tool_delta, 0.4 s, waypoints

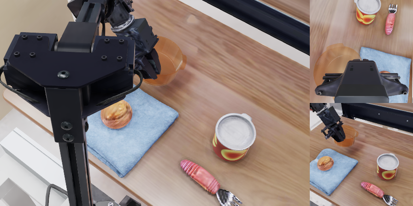R -8 526 365, 43 85 -31, -44 -10 -89, 6. Camera 619, 0 87 50, 100 0 0

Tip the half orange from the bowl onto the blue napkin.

R476488538510524505494
